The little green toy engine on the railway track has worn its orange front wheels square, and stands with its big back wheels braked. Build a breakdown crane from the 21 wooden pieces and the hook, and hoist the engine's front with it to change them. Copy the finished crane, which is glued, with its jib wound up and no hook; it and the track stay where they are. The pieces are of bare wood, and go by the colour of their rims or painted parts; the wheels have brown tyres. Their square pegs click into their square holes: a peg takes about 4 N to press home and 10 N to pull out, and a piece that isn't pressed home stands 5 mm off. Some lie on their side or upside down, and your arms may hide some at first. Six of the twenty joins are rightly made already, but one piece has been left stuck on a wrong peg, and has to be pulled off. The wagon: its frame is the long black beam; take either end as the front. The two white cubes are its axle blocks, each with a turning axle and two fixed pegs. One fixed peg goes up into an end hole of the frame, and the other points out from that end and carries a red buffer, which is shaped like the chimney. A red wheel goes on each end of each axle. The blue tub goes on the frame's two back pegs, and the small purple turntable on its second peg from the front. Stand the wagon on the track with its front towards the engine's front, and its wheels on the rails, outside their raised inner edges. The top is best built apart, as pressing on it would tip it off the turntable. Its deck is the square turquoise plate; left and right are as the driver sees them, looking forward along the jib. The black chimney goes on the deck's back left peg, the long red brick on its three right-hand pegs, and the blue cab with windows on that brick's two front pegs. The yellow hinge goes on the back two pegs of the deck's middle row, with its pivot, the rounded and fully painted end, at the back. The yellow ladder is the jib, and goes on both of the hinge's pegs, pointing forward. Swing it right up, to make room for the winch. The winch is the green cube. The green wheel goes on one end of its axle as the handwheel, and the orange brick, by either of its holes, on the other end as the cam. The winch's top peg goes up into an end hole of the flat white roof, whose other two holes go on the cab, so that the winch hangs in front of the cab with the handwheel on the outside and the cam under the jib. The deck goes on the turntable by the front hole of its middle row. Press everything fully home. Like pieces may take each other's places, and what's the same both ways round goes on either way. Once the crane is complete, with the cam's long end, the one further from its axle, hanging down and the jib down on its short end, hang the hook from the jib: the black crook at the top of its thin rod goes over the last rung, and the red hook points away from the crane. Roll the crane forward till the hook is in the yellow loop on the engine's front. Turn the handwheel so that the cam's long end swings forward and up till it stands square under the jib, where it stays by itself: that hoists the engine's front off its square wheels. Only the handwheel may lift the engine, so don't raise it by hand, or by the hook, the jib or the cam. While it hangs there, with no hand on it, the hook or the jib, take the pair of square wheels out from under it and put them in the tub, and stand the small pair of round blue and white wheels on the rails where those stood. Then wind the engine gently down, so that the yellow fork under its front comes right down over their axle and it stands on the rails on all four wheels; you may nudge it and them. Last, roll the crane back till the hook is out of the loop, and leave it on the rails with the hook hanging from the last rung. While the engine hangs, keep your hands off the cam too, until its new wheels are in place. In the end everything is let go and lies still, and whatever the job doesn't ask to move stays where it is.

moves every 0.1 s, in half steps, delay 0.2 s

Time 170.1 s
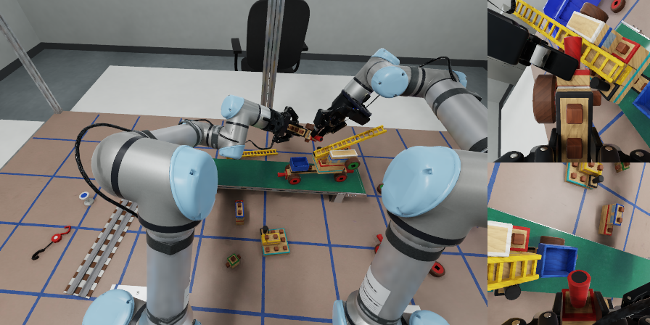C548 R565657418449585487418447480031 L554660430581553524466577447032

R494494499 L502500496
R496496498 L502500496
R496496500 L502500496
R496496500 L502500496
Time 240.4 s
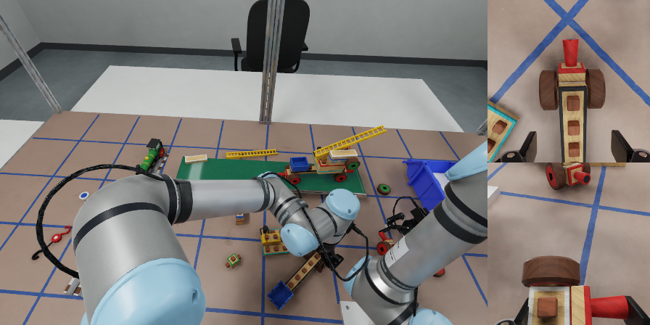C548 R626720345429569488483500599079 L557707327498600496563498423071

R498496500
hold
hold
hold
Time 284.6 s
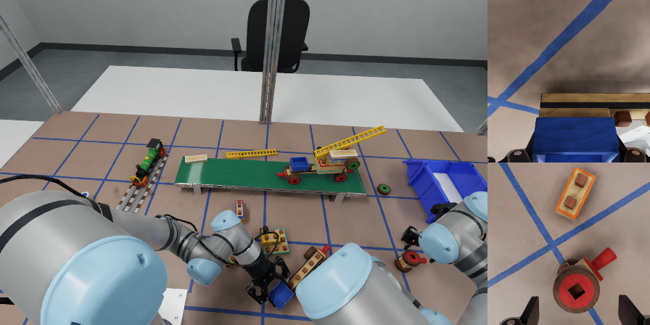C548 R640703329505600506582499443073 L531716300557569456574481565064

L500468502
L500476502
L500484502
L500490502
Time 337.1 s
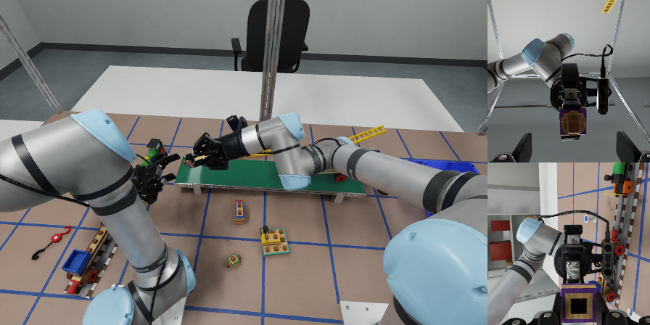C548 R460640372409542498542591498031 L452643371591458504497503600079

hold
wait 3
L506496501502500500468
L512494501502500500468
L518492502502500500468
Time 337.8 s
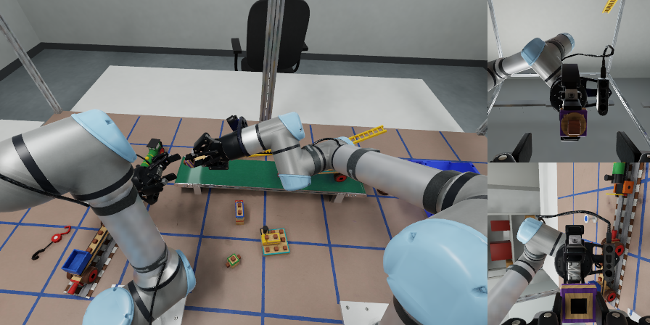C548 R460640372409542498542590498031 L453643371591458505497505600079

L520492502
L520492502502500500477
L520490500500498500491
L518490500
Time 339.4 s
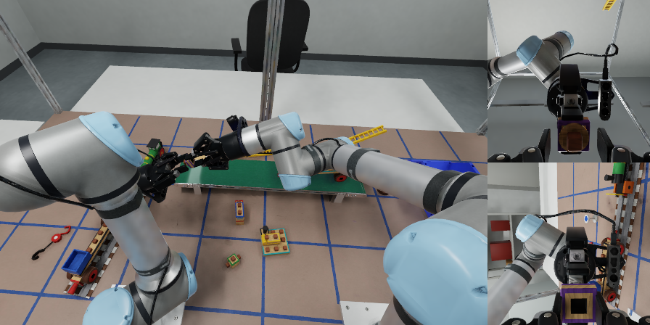C548 R460640372409542498542591498031 L460640372590457505496505600047

L508496499
L508496499
L508496499
L508496499
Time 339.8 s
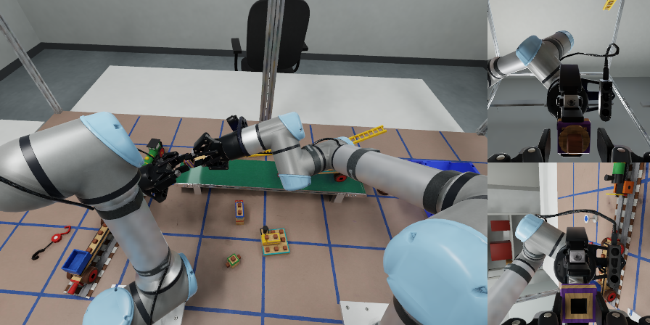C548 R460640372409542498542591498031 L460640372590457505496505600047

L508494499
L506496499502500502460
L504496500502500502460
L504498500502500502460
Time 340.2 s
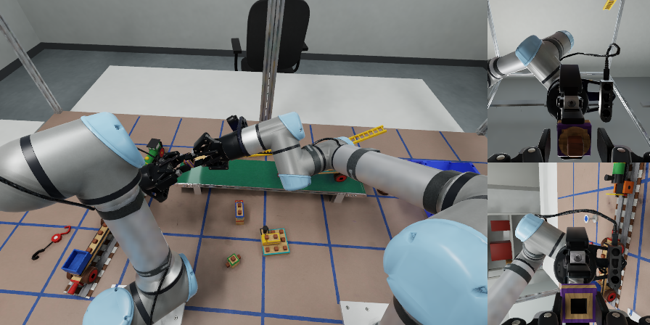C548 R460640372409542498542591498031 L461640372590457505496505600047

hold
L502498500502500500462
L500498500502502500469
L500498500502502500469
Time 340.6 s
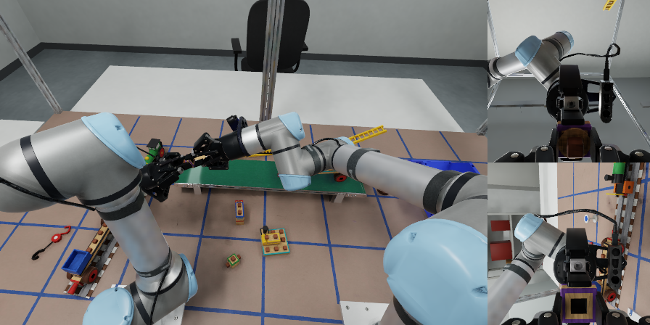C548 R460640372409542498542591498031 L462639372590458506496505600031

L500498500500502500469
hold
hold
hold
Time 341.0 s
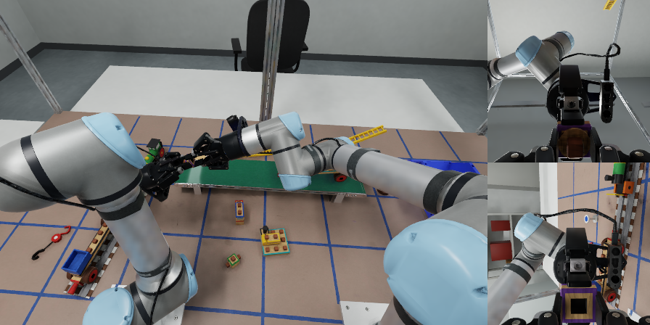C548 R460640372409542498542591498031 L462639372590458505497504600031

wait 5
R500500500500500500517
R500500500500500500517
R500500500500500500517
R500500500500500500517
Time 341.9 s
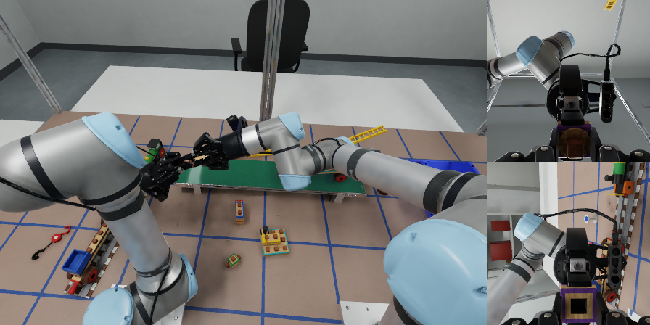C548 R460640372409542498542591498031 L462639372590458505497504600031

R502500500500500500517
R504498500
R512494501
R518492500
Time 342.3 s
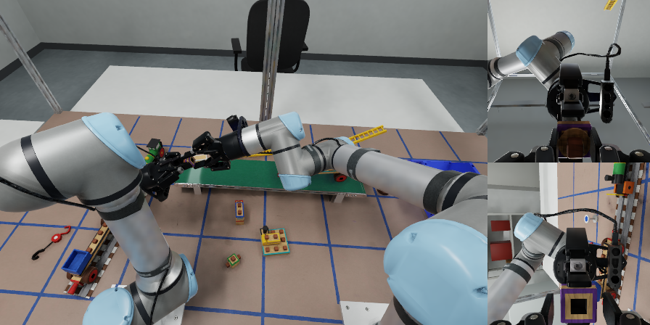C548 R460640372409542498542591498048 L462639372590458505497505600031

R524490502
R526490504
R524490504
R524490504
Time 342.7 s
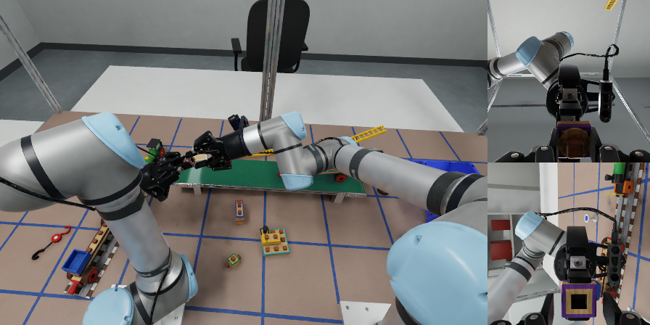C548 R461639372409542498542591498048 L462639372590458505497504600031

R522490504
R522492504
R520492504
R518494502
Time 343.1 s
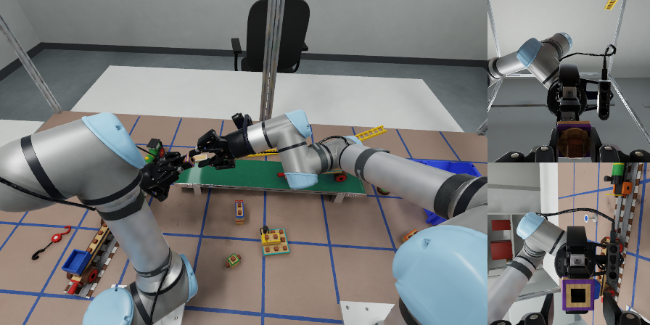C548 R464638372409542498542591498048 L462639372590458505497504600031

R514494503
R514496503500500500525
R512496503500500500525
R512496503500500500525
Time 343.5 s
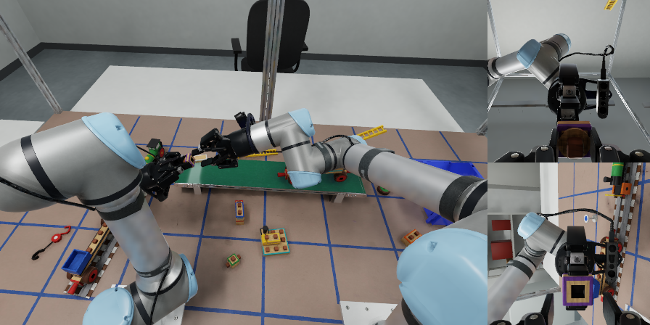C548 R466637372409542498542591498048 L462639372590458505497504600031

R512496503500500500525
R512496503500500500518
R512496503
R510496503
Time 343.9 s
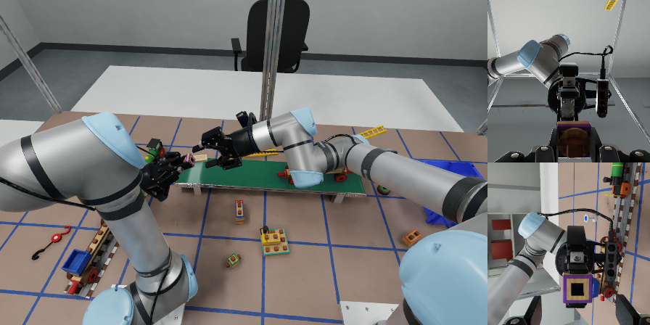C548 R467637372409542498542591498070 L462639372590458505497504600031

R510496503
R510496503
R510498503
R510498503
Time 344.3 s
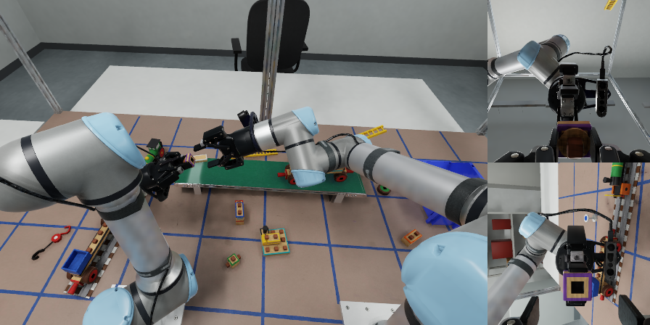C548 R468636372409542498542591499073 L462639372590458505497504600031

R510498503
R510498503
R510496503
R508498503
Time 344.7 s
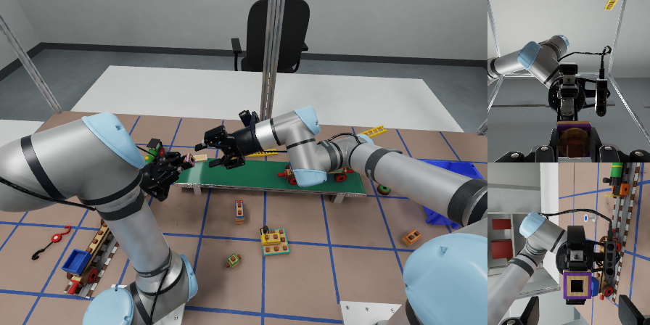C548 R469636372409542498542591499073 L462639372590458505497504600031

R506498503
R506500503
R504500504
R504500504
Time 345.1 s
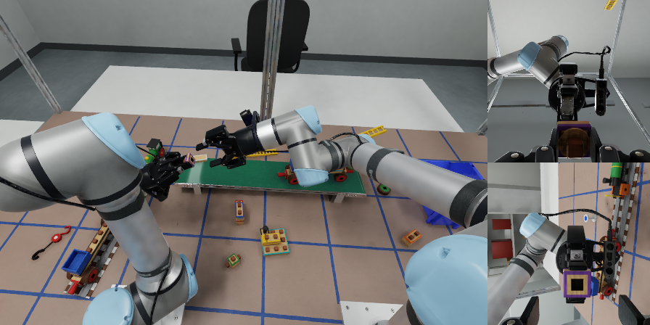C548 R469635372409542498542591499073 L462639372590458505497504600031

R502500504
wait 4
L498502496506500501490
L489510489521500506490
L474522476543502514490
L457540466568504522490
L436560456589508532490
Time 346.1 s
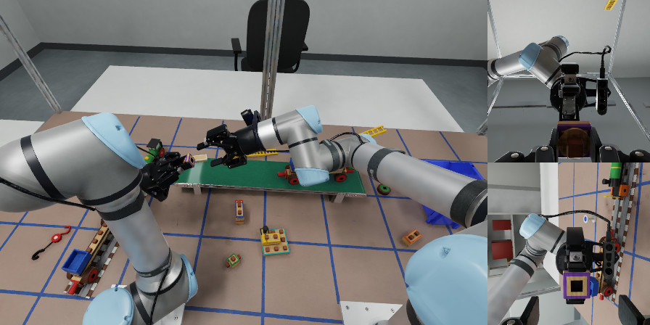C548 R470635372409542498542591498073 L461640371591458504497502600031

L413584454608514542490
L390606456619520553490
L366624464624524561490
L345632478621528567490
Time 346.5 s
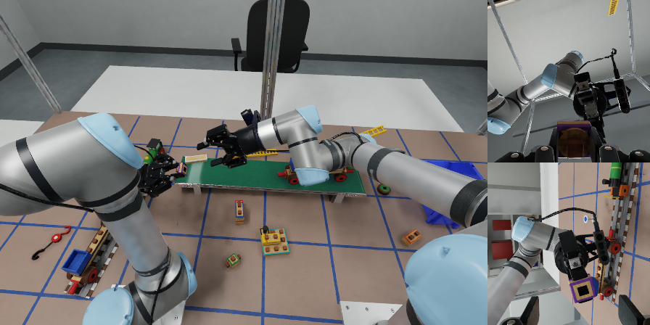C548 R470635372409542498542591498073 L455646366595470489501468595031

L333632491611530568490
L329618501596530568490
L342598510578526559490
L375572511556520547490
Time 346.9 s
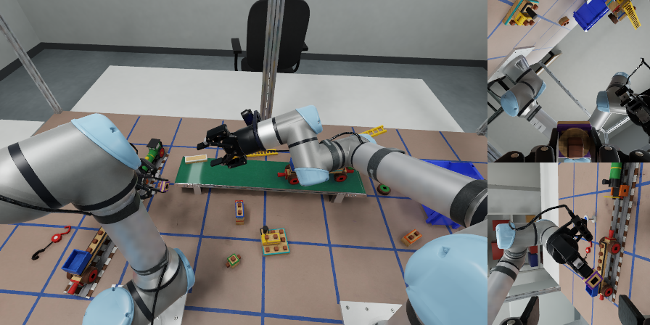C548 R470635372409542498542591498073 L438661363596506472524430567031

L413546510537514531490
L446526507522508518490
L472512505511504511490
L486506501507502505490
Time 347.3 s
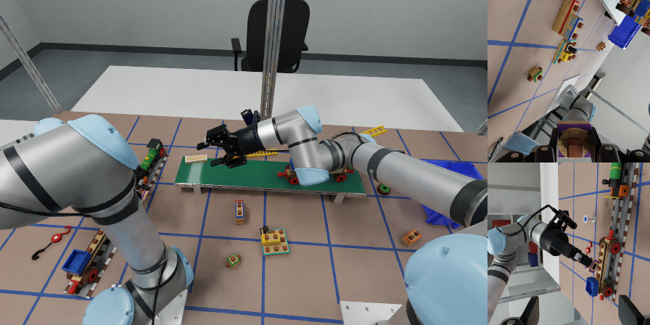C548 R470635372409542498542591498073 L423671364589533469544422544031

L492502501
L496500500
hold
hold
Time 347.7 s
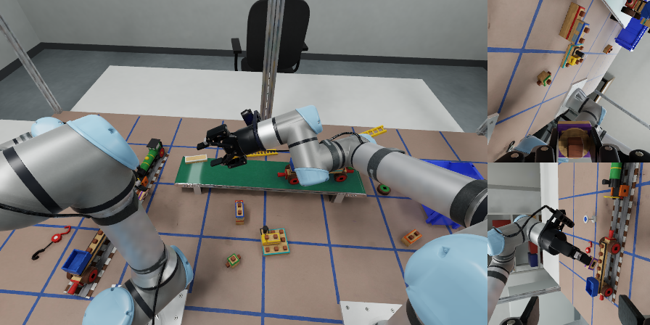C548 R470635372409542498542591498073 L420672364588537469547422541031

L498504500
L494516497505502506490
L485532491511506513490
L477554486520510522490
L464574481529514532490
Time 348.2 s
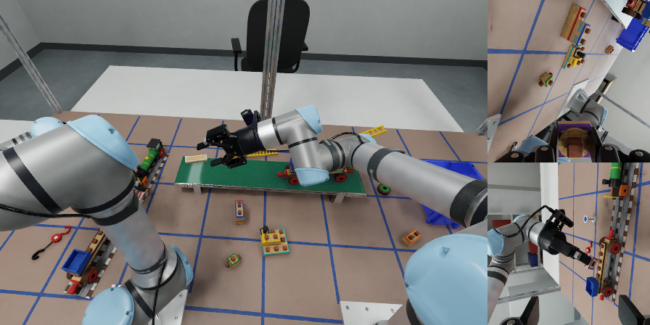C548 R470635372409542498542591498073 L419672364587538470548422539031

L452592478538516541490
L436604478543520548490
L422612479547522556490
L408612482548524564490
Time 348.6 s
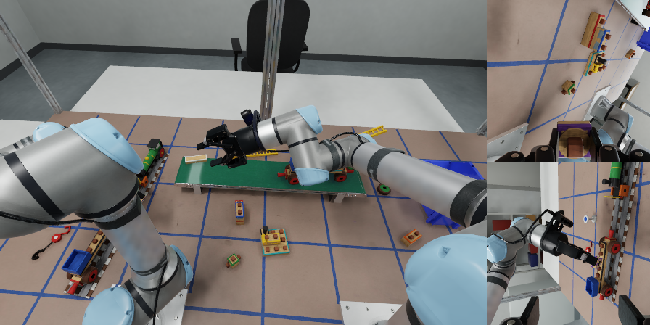C548 R470635372409542498542591498073 L415680362580552470559425528031

L396606485548524568490
L386596488547524572490
L381582491545524574490
L379568493541522575490
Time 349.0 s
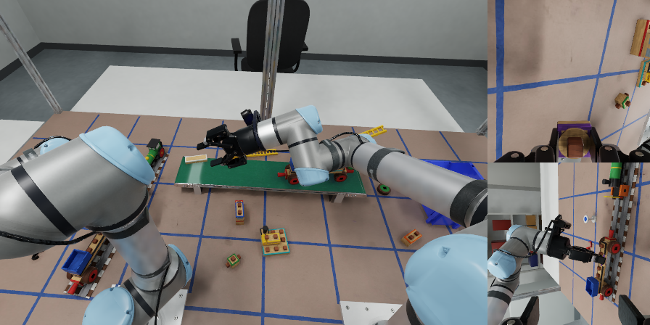C548 R470635372409542498542591498073 L405693360561576477579439507031

L383550493537520573490
L389534492532516569490
L401520493528514564490
L415510492523510556490
